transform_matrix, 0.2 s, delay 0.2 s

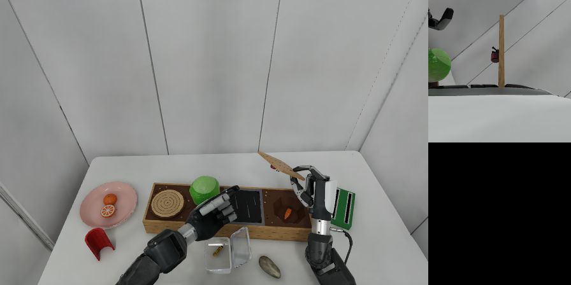R 518 -205 240, 50 83 24, 44 -49 76, 6, tips -55 143 168, -52 170 164, -41 122 106, -58 127 97, -85 124 93. L 435 -22 271, 13 -73 67, 78 -34 -52, 29, tips -5 128 185, -6 177 180, 5 124 115, 24 129 113, 45 130 116. Camera 13 36 834, 74 -1 -68, -2 -100 -1
right matrix: -0.745 0.438 0.502 0.518 0.274 -0.485 0.830 -0.205 0.607 0.757 0.242 0.240; gripper: 0.006; thumb: -0.055 0.143 0.168; index: -0.052 0.170 0.164; middle: -0.041 0.122 0.106; ring: -0.058 0.127 0.097; little: -0.085 0.124 0.093
left matrix: -0.612 0.780 0.129 0.435 -0.590 -0.341 -0.732 -0.022 -0.527 -0.524 0.669 0.271; gripper: 0.029; thumb: -0.005 0.128 0.185; index: -0.006 0.177 0.180; middle: 0.005 0.124 0.115; ring: 0.024 0.129 0.113; little: 0.045 0.130 0.116

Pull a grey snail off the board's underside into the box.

right matrix: -0.746 0.438 0.502 0.518 0.271 -0.489 0.829 -0.204 0.608 0.755 0.246 0.241; gripper: 0.000; thumb: -0.055 0.142 0.169
left matrix: -0.791 0.580 0.196 0.470 -0.544 -0.520 -0.658 -0.075 -0.280 -0.627 0.727 0.255; gripper: 0.034
